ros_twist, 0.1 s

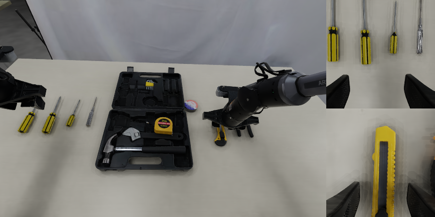R 346 -246 22, 32 -3 -95, -10 -99 0, 50. L 297 309 157, 35 3 -94, 8 -100 0, 60. Camera 17 -23 472, 66 -3 -75, 0 -100 4

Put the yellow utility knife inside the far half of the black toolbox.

right_twist: {linear: {x: -0.003, y: -0.001, z: -0.019}, angular: {x: 0.00, y: 0.00, z: 0.00}}
right_gripper: {position: 0.050}
left_twist: {linear: {x: 0.000, y: 0.000, z: 0.000}, angular: {x: 0.00, y: 0.00, z: 0.00}}
left_gripper: {position: 0.060}
